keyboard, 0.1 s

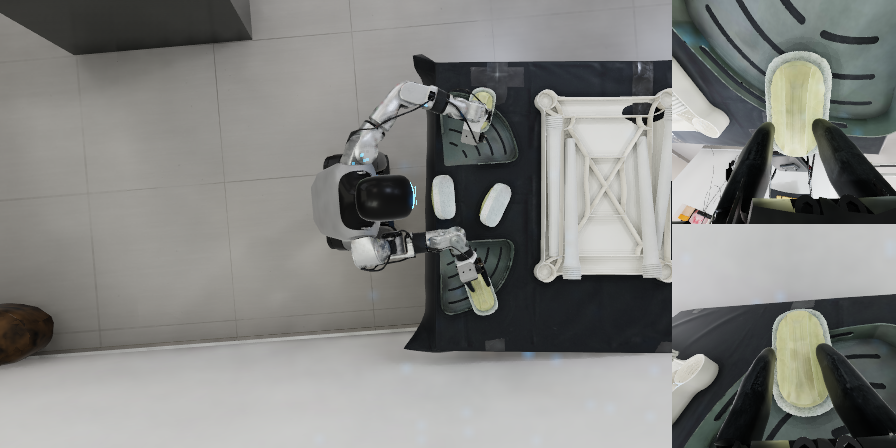R 356 1903 -222, 46 32 -83, -88 27 -38, 38. L 355 1897 291, 28 95 13, -94 25 26, 38. Camera 1987, -4 100 -2, 100 4 0

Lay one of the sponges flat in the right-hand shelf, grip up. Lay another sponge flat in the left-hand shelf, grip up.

R> d2 f4 s4 x1 L> d1 f4 w2
